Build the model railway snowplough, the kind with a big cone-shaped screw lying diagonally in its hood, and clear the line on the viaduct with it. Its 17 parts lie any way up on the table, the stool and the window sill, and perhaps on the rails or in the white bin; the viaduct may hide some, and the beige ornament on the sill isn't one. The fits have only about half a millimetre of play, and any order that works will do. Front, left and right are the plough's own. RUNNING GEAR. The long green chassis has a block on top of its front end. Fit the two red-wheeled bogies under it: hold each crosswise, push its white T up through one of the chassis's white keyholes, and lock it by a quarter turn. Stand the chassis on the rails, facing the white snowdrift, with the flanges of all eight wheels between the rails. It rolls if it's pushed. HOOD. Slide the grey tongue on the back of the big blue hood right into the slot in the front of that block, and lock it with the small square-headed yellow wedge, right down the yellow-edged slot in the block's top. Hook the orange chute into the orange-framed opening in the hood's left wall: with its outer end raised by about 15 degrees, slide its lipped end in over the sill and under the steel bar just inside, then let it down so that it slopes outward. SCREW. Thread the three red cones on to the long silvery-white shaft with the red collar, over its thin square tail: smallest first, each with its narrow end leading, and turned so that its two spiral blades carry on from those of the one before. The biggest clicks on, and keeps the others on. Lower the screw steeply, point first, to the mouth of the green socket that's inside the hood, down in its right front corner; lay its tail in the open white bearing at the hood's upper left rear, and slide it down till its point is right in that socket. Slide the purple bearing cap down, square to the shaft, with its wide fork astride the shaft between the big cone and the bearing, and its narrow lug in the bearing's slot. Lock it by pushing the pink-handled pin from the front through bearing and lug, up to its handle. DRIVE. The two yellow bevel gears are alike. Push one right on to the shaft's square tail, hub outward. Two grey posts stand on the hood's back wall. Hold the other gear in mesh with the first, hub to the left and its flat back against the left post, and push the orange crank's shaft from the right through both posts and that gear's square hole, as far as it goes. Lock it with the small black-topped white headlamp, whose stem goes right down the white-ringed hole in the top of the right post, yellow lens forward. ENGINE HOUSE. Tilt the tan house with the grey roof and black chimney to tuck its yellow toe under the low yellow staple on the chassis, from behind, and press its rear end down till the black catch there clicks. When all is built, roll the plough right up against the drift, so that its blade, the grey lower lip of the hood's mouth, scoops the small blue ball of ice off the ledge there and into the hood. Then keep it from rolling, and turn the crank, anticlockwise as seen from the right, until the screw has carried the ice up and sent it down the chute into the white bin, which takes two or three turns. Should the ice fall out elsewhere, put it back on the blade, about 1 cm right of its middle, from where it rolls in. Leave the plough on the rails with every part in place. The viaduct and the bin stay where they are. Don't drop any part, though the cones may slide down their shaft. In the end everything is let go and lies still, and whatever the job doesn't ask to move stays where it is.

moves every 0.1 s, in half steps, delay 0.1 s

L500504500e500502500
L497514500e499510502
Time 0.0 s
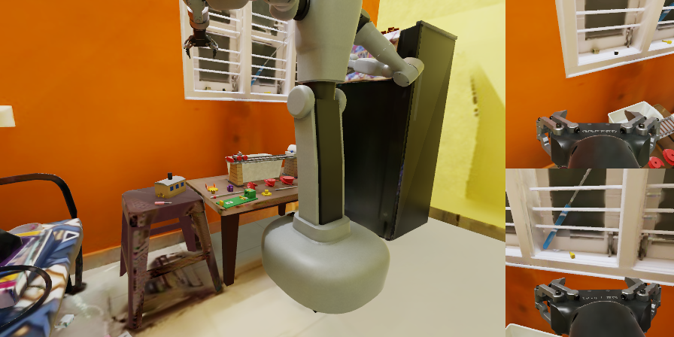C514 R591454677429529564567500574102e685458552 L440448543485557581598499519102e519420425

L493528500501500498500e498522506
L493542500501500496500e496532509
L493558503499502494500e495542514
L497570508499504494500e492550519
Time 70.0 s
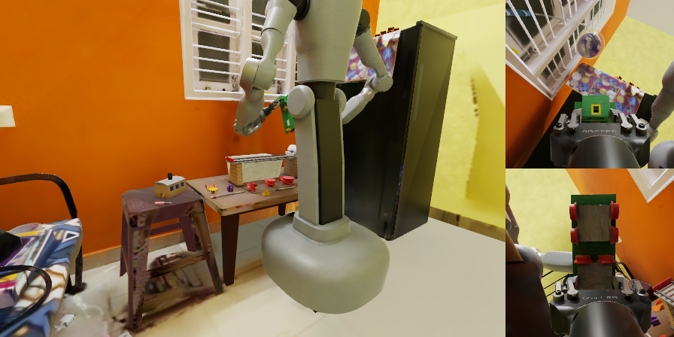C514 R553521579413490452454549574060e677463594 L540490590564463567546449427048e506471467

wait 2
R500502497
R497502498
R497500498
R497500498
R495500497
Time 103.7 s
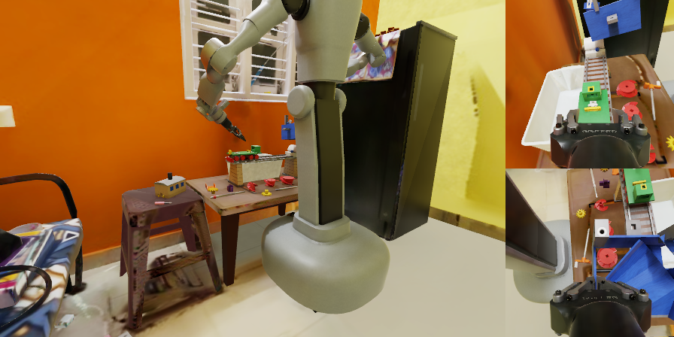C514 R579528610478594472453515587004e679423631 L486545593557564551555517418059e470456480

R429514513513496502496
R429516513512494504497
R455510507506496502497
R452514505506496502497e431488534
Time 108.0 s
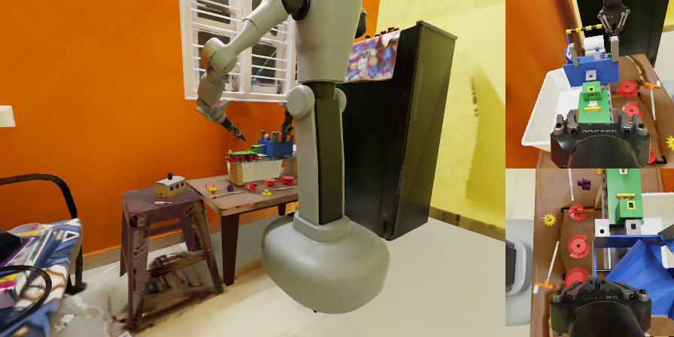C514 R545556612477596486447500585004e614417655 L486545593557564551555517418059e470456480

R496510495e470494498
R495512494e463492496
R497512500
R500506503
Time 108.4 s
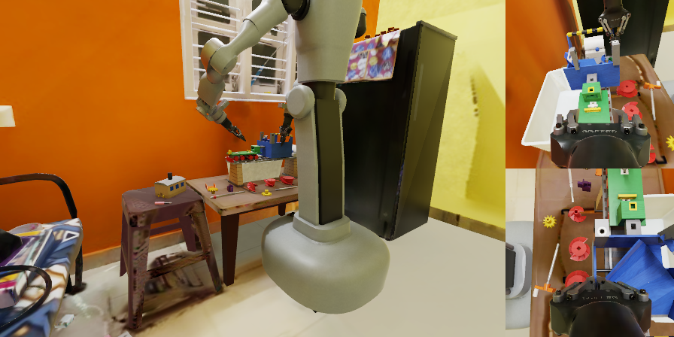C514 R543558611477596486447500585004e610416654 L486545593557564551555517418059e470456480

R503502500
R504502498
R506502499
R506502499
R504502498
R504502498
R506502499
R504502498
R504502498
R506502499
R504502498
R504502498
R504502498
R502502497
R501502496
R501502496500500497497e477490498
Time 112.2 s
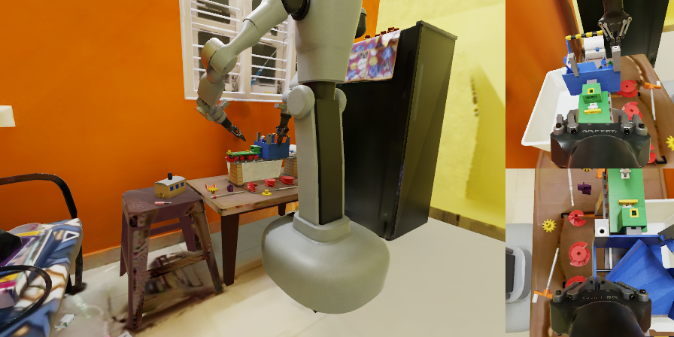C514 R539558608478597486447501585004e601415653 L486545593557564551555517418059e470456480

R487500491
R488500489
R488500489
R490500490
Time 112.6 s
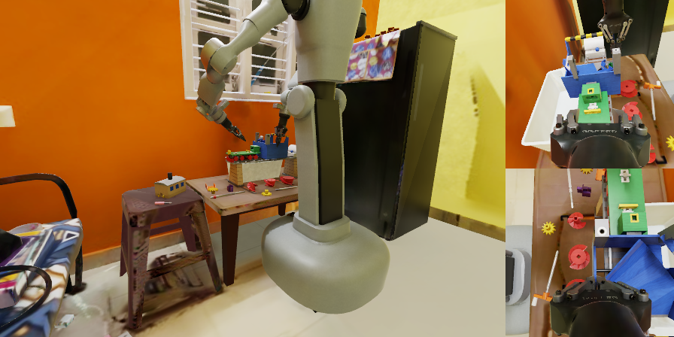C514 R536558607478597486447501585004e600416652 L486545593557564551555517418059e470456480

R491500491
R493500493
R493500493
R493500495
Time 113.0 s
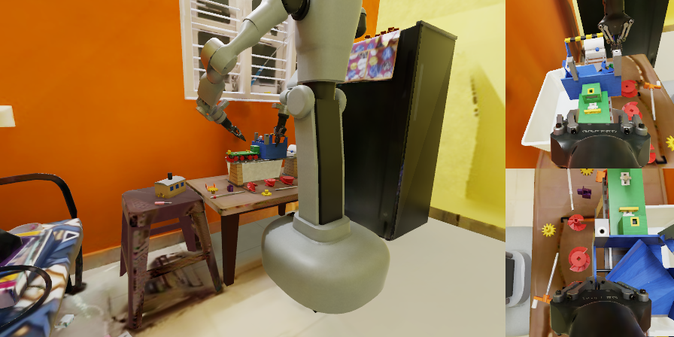C514 R535558606478597486447501585004e598416652 L486545593557564551555517418059e470456480

R493502495
R496500495
R498500496
R498500496
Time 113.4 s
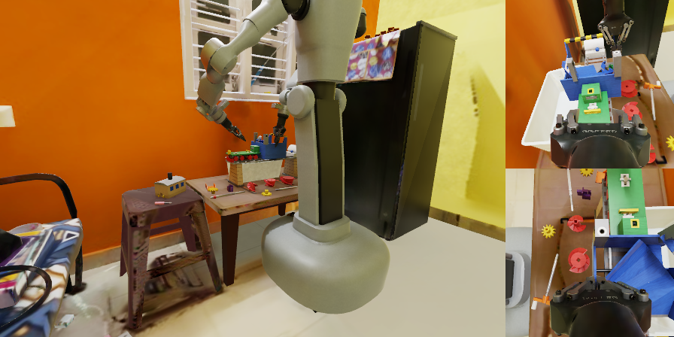C514 R534558605478597486447501585004e598417651 L486545593557564551555517418059e470456480

R498500496
R498500496
R500500497
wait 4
R498500496
R495500497
R494500498
R492500497
R494500498
R494500498
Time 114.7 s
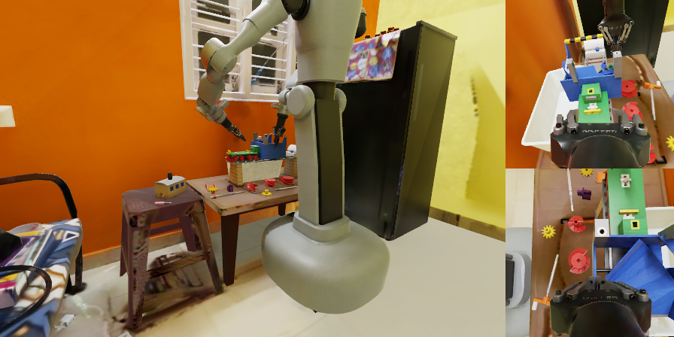C514 R534558605479597486447501585004e597417651 L486545593557564551555517418059e470456480

R494500498
R494500498
R494500498
R494500498
R494500498
R494500498
R494500498
R494500498
R494500498
R494500498
R494500498
R494500498500498500514
R494500498500498500513
R496500499500500500510
hold
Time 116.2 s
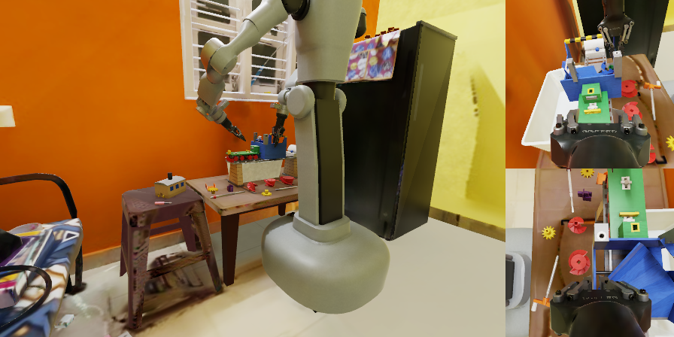C514 R532558605479597486447501585014e597417651 L486545593557564551555517418059e470456480

hold
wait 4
R504490501
R508478503
R509458509
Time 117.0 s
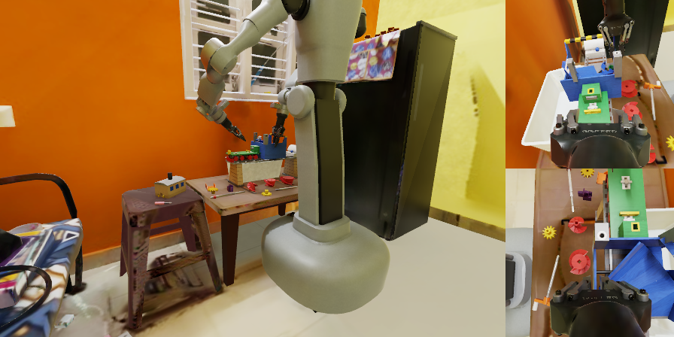C514 R533557605479597485447501585015e597416651 L486545593557564551555517418059e470456480

R509446511
R509440511
R511438508
R507462505
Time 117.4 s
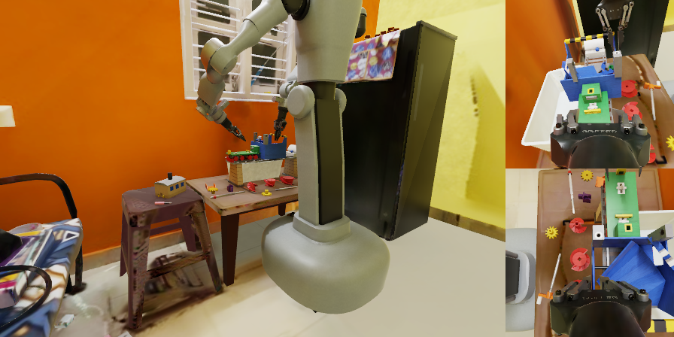C514 R536547607479597486447501585015e601409654 L486545593557564551555517418059e470456480

R502486501e497480500
Re493488500
hold
hold
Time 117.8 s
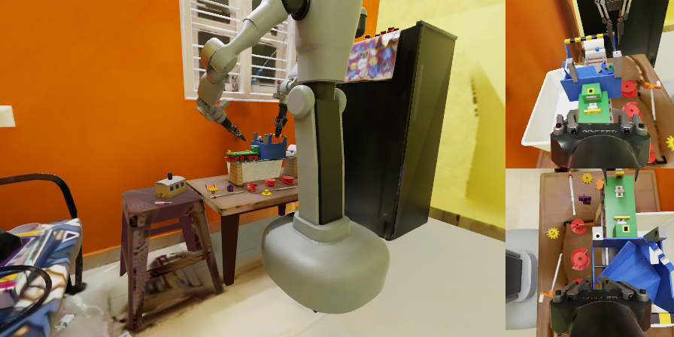C514 R536544607479597486447501585015e602404654 L486545593557564551555517418059e470456480

hold
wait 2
R502458528497510508517
R505418555492518514517
R505400575492524514512
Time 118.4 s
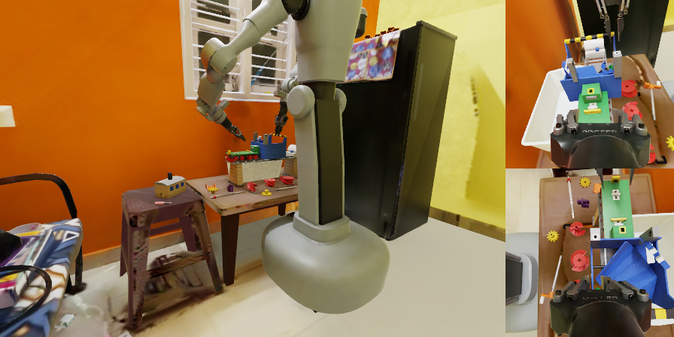C514 R537538610475596485451501587025e607401655 L486545593557564551555517418059e470456480

R504400570491524513500
R504398567491524516500
R505398572491524516500
R504400570493522517500
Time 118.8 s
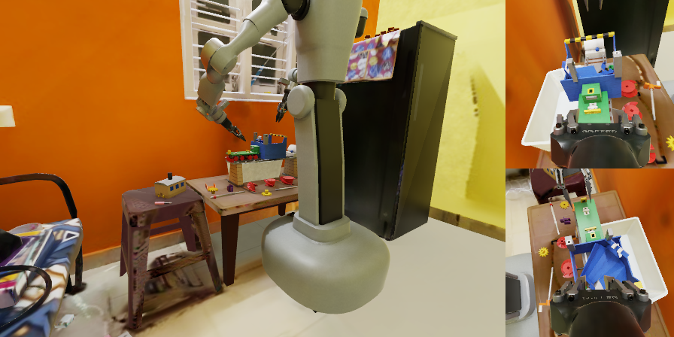C514 R538519624463591484466503594032e629389655 L486545593557564551555517418059e470456480

R498402575494524518500
R497406574495524521500
R492406580497522525500
R488410582499522526500
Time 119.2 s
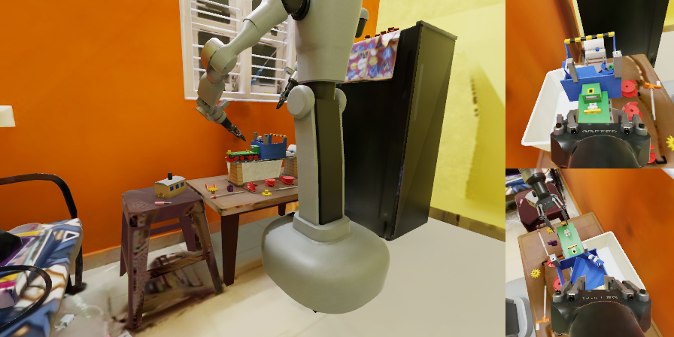C514 R538499638449585487481504598032e649382650 L486545593557564551555517418059e470456480

R484414587500524527500
R481418592504524530500
R481420595504522532500
R487438584505520528500e548530478
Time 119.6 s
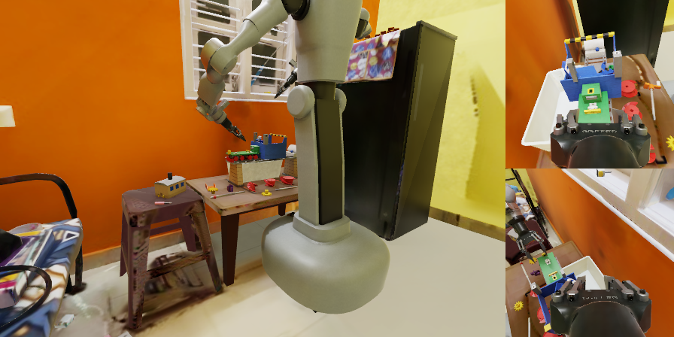C514 R535482655431572497496501600032e663383645 L486545593557564551555517418059e470456480

R495456575504518522500e537532482
R497466566502516521500
R503474571505516521500
R508480575505516521500
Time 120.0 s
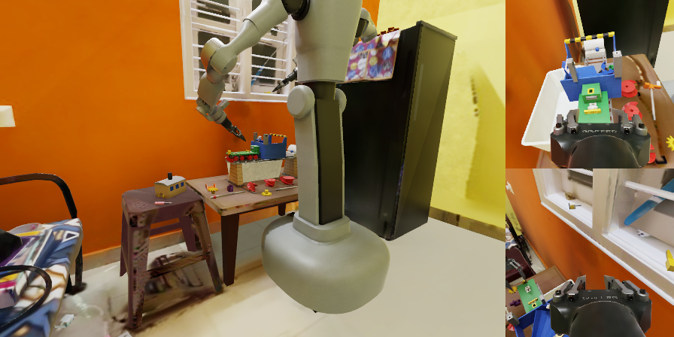C514 R532472670419559507508499600032e670388641 L486545593557564551555517418059e470456480

R512488573503516520500
R517494576503516520500
R521500577503516520500
R524506573503516517500
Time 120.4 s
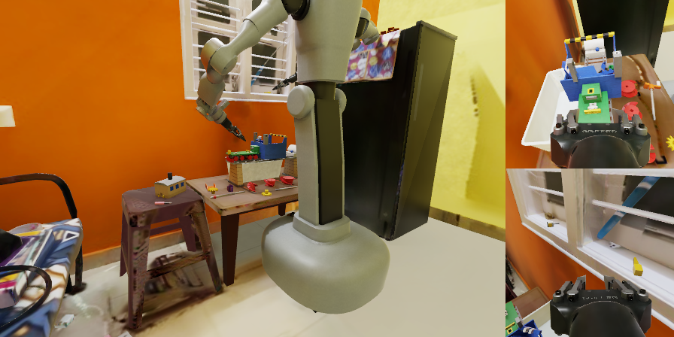C514 R534469684413545518519498598032e673391640 L486545593557564551555517418059e470456480

R517506549502512511500e507524497
R514504539503510510500e506522499
R512502538502508511500
R515506538501508508500
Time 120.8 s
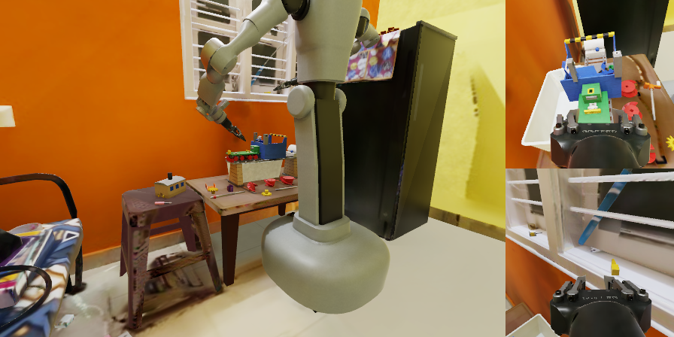C514 R537469694410536526527498596032e673395640 L486545593557564551555517418059e470456480

R511504533501506506500
R507502525501504506500
R506502519501504506500
R504504515
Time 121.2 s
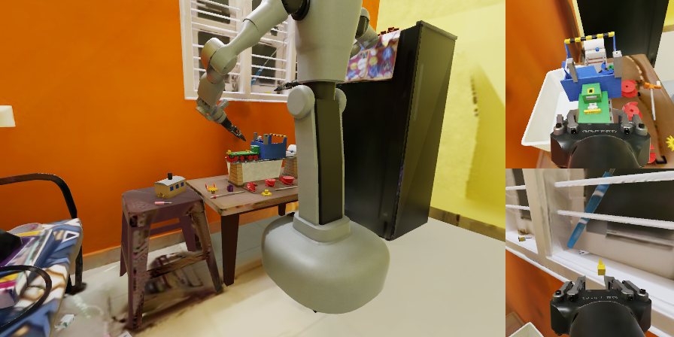C514 R539470700410531530531499595032e673397641 L486545593557564551555517418059e470456480

R504502515500504503500
R503500517502504504500
R506504516502504504500
R505502511
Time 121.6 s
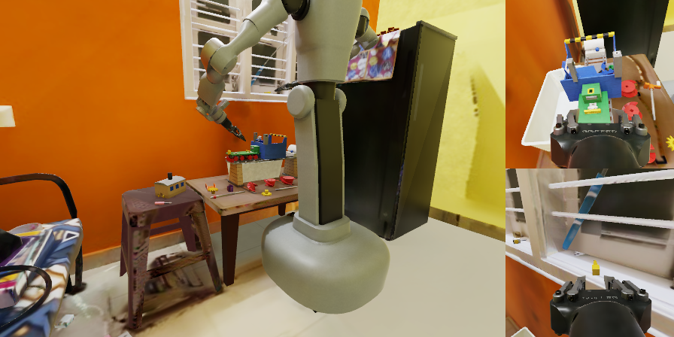C514 R539470703410529532533499594032e672398641 L486545593557564551555517418059e470456480

R502502504
hold
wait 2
R483504507
R470508511500498500500
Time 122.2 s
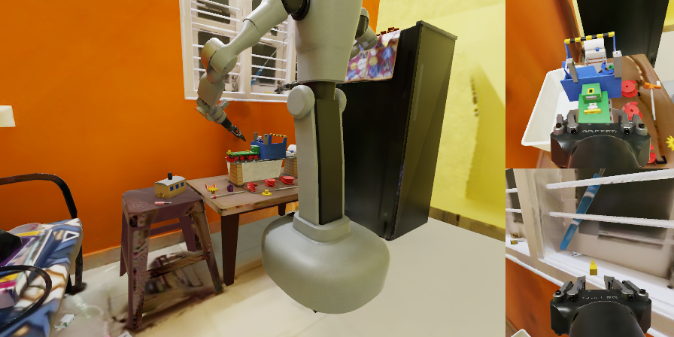C514 R539470704410528533534499594032e671398642 L486545593557564551555517418059e470456480

R471508509
R480508510
R483508507
R483506507
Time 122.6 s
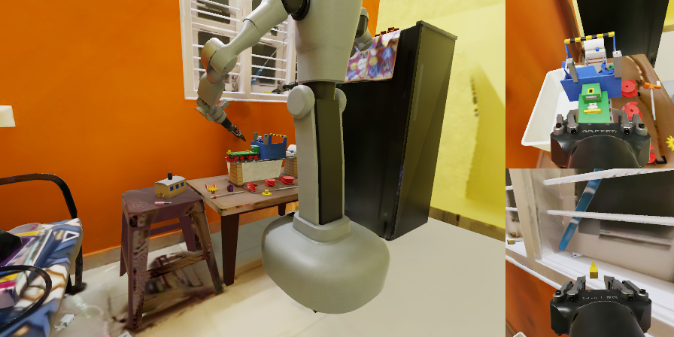C514 R534472706409528532533499594032e666399645 L486545593557564551555517418059e470456480

R485504507
R488504506
R489504505
R488504506
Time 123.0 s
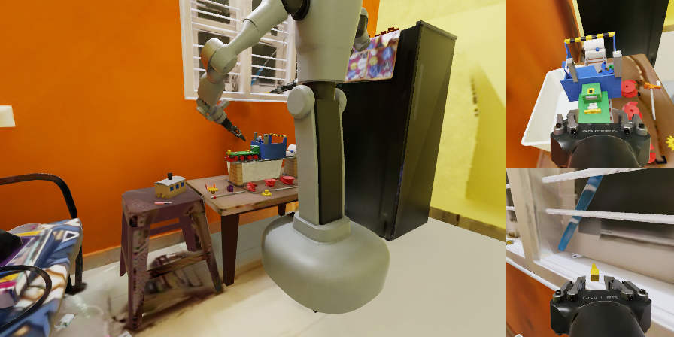C514 R531472706409528532533499594032e663399646 L486545593557564551555517418059e470456480

R488504506
R493502503
hold
hold
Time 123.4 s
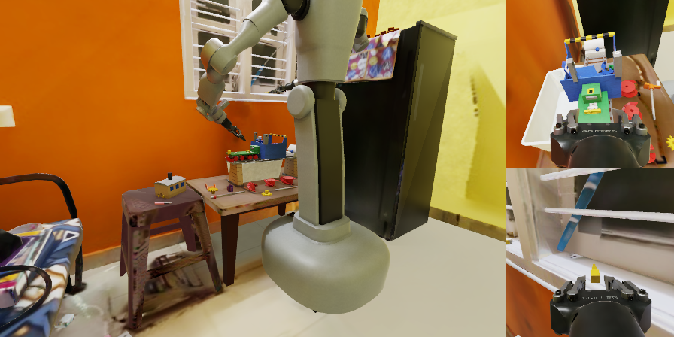C514 R529473707409528532533499594032e662400647 L486545593557564551555517418059e470456480

hold
R502500501498500499468
R502500501498500499468
R502498501500500500479
R500496503502500501485
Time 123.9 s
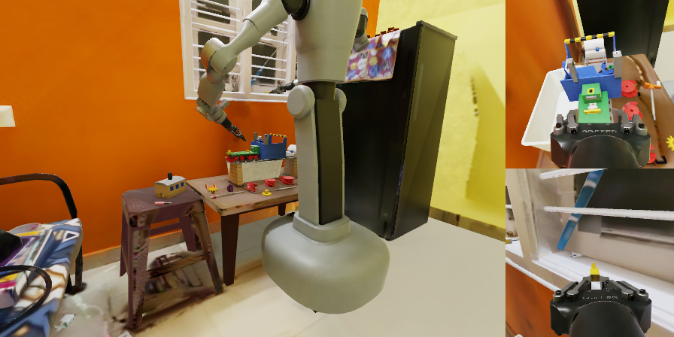C514 R529474707410529532533499594015e662400647 L486545593557564551555517418059e470456480

R500496503502500501485
R502498501500500500485
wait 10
R507482487
R516462474
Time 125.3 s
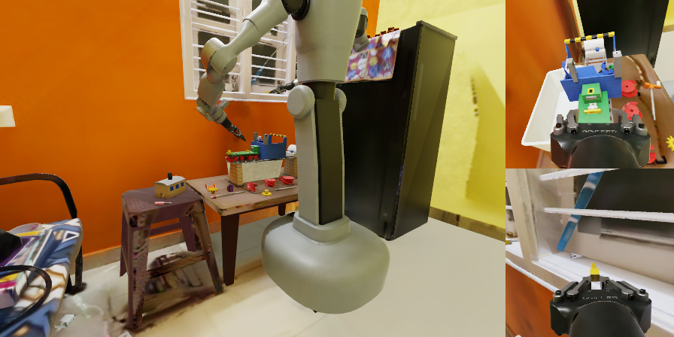C514 R529472707410528532533499594015e663399647 L486545593557564551555517418059e470456480

R516462460507494497490
R513476448513488492490
R505494437516482487490
R502502432520478485490
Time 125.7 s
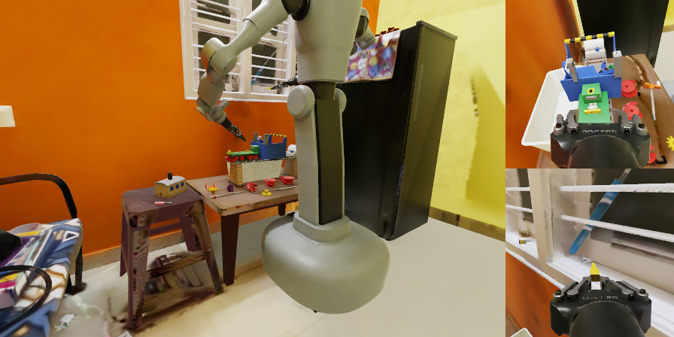C514 R532466698409530528527491596015e669396643 L486545593557564551555517418059e470456480

R502506428522476483490
R502506428523476482490e523498485
R500506431523474482490e519500487
R496504433520474485490
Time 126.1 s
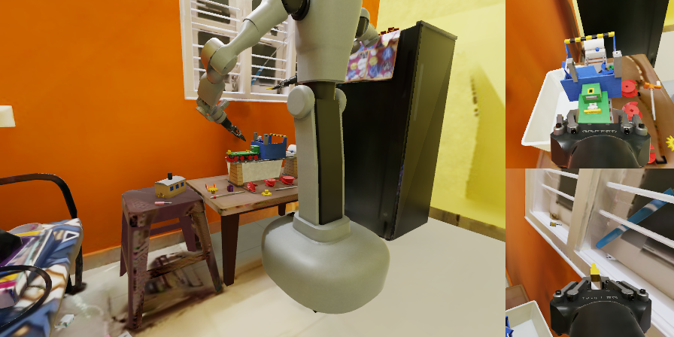C514 R532468684409538518507473596015e673394640 L486545593557564551555517418059e470456480

R494510437523476485490
R493516438523476485490
R491526440522474483490
R487530442521474481490
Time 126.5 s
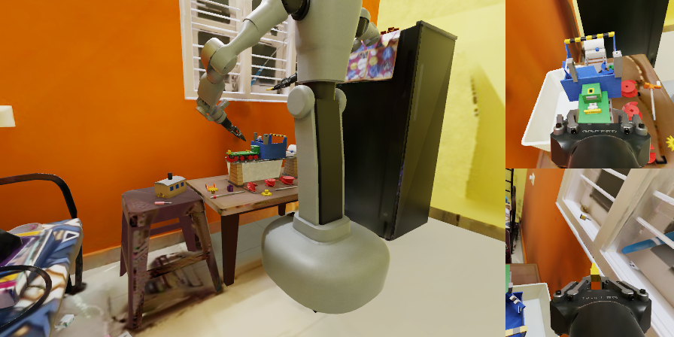C514 R531470672412547509486457589015e673393640 L486545593557564551555517418059e470456480

R484534447521474481490
R480536449520472482490
R479544453520474482490
R478548455521474481490e451498527
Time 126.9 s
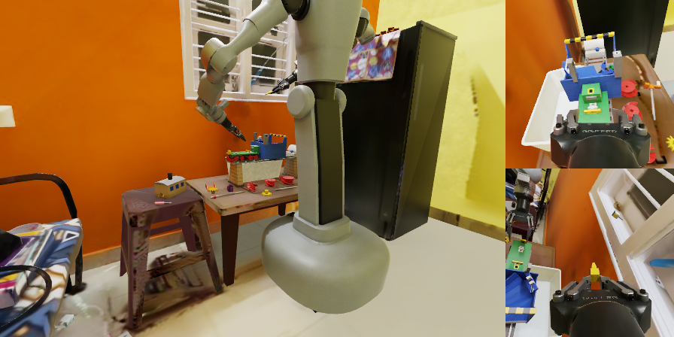C514 R528477662418557501464447577015e667390644 L486545593557564551555517418059e470456480

R476548454521472481490e449498527
R475546453520472482490
R477548457520474482490
R480552456520474482490
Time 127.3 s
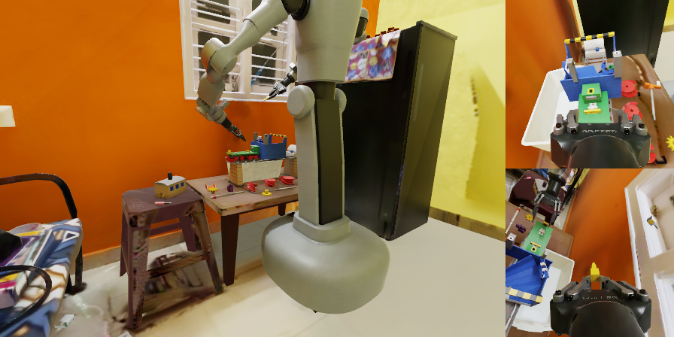C514 R523485653427568496443442559015e656388649 L486545593557564551555517418059e470456480

R481552454521474481490
R481552454521474481490
R479550453521472481490
R480550456521472481490
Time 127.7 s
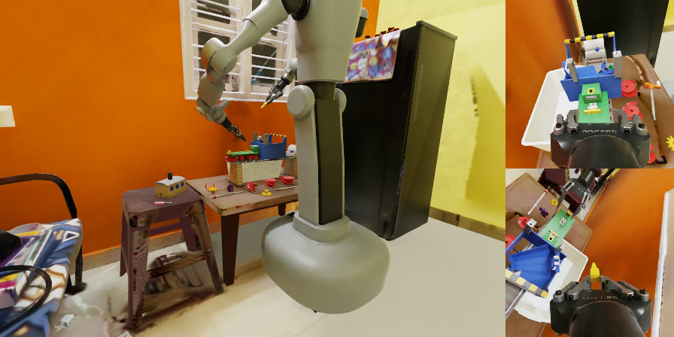C514 R519495645437578495427443537016e640386653 L486545593557564551555517418059e470456480

R480550456521472481490
R480550456521472481490
R480552456521474481490e406506501
R480552456521474481490e405510496
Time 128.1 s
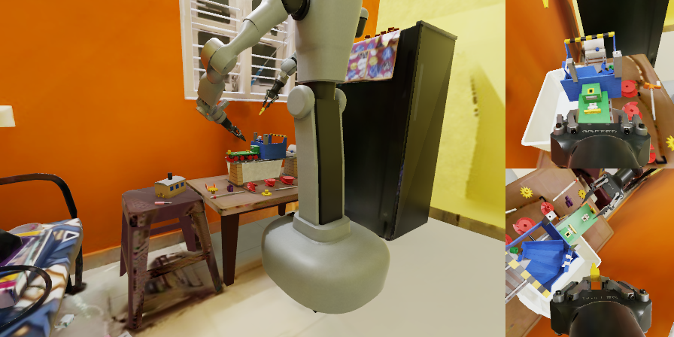C514 R514504636450586497414450513016e621384655 L486545593557564551555517418059e470456480

R478548452520472482490
R475546455520472482490
R480550459521474481490
R480550459521474481490
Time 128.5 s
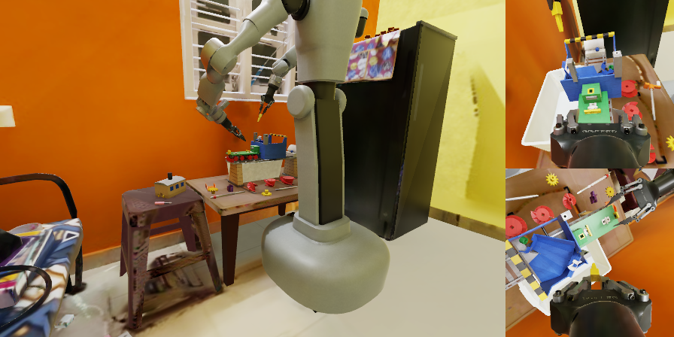C514 R509513627462592502408462489016e601385653 L486545593557564551555517418059e470456480

R480550456521472481490e411536473
R479550458523472482490e419550472
R475550453520474482490
R473548451520474482490
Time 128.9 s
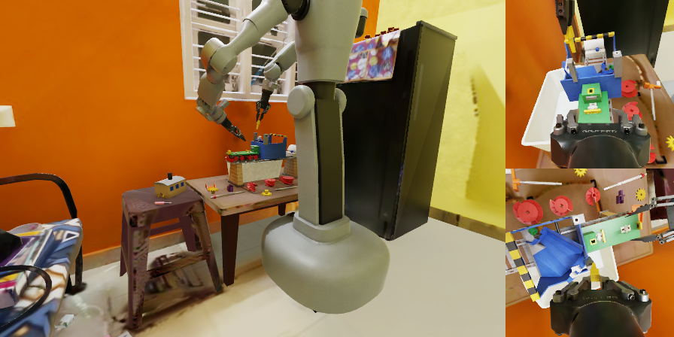C514 R506523619474596512408479467016e584392647 L486545593557564551555517418059e470456480

R476548461519474484490e467610481
R481548457513480485490e499644492
R489534467505492493490
R492532477500496497490
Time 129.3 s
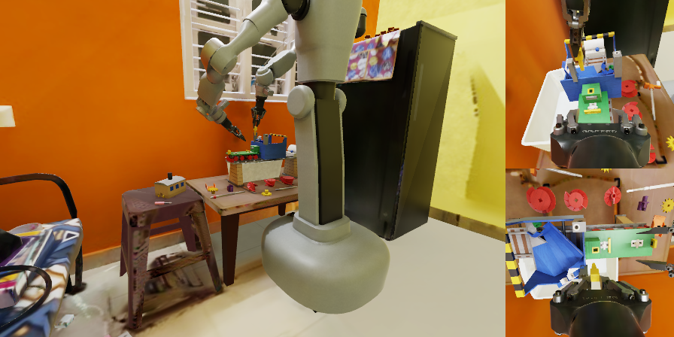C514 R502531612482596521414495450016e576410642 L486545593557564551555517418059e470456480

R493532490502494497490e505566489
R496534485503496495490e509572487
R499524487
R497518493
